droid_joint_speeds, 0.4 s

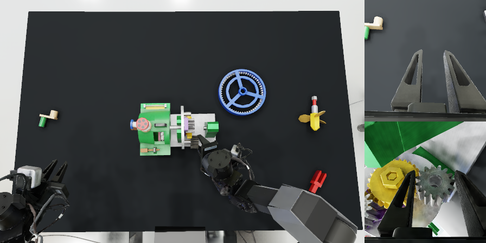R joints 48 100 -49 -32 -25 105, 365 -50 69, 66 36 -66, -70 -2 -71, 42. L joints 24 50 -34 -4 -32 10, 297 340 191, 78 -12 -61, -15 -99 0, 21. Camera 325 3 853, 14 0 -99, 0 -100 0

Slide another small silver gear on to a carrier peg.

[-0.01, -0.03, -0.02, 0.03, 0.01, 0.01, 1.00, 0.00, 0.00, 0.00, 0.00, 0.00, 0.00, 0.77]
